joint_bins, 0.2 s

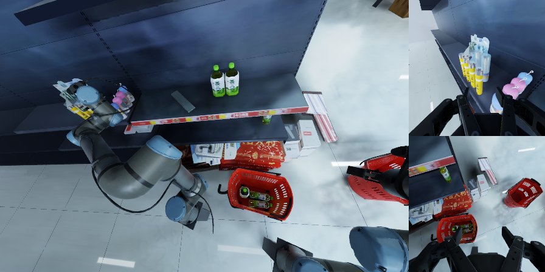R joints -74 -55 -112 -79 83 15, 373 -367 1023, 45 -1 -89, -1 -100 0, 87. L joints -18 -94 -87 -31 95 -1, 324 941 1137, 20 84 -51, 97 -24 -3, 62. Camera 71 4 1596, 42 35 -84, 38 -90 -19

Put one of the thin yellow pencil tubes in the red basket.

128 128 128 128 128 128 255 129 122 131 131 127 128 181
